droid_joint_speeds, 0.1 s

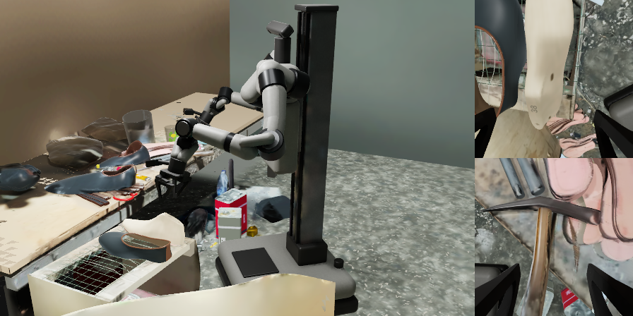R joints 55 38 71 -141 29 62 -47, 286 -461 86, 57 2 -82, 5 -100 1, 60. L joints -21 42 -29 -121 33 89 2, 491 200 97, 30 7 -95, -60 -76 -24, 89. Torso joints 400. Base. Camera 672 1742 796, -25 -91 -34, -97 26 0

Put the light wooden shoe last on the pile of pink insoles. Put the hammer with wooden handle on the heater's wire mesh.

[0.00, 0.00, 0.00, 0.00, 0.00, 0.00, 0.00, 0.33, 0.00, 0.00, 0.00, 0.00, 0.00, 0.00, 0.00, 0.01, 0.000, 0.048, 0.008, -0.01]
